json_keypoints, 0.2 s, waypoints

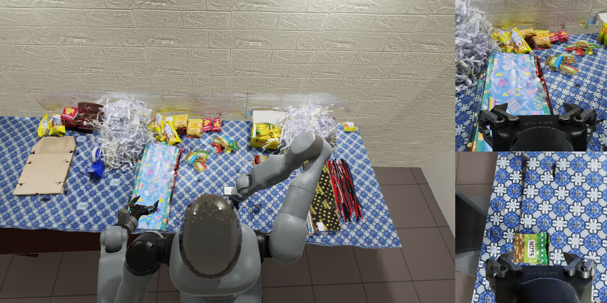R 255 -67 59, -7 24 -97, 100 1 -7, 92. L 292 348 178, 77 -20 -60, -25 -97 1, 102. Camera -90 -27 1339, 48 -3 -88, -4 -100 1
{"right": {"points": [263.7, -95.0, 175.2, 198.9, -67.5, 62.9, 310.8, -65.9, 54.8]}, "left": {"points": [199.4, 372.1, 250.1, 276.8, 289.0, 177.8, 307.0, 407.0, 177.2]}}

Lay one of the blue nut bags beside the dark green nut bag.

{"right": {"points": [293.1, -95.1, 196.2, 231.6, -64.2, 83.0, 343.6, -68.6, 76.6]}}
